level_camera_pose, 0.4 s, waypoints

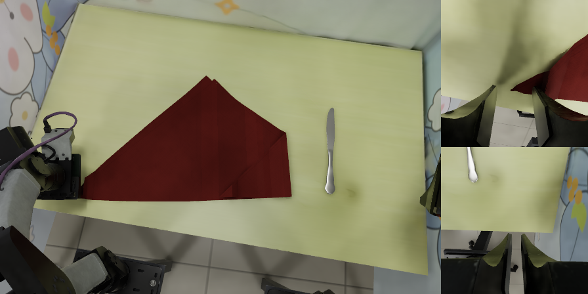R 373 582 93, 5 92 39, 99 0 -13, 11. L -368 784 144, -8 97 25, 100 8 1, 44. Camera 802, 0 95 31, 100 0 0
R593645273505592539599500487011 L408696286492597525600508501044

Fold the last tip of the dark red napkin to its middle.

R593645273505592540599500487011 L409692286493597524600507501044
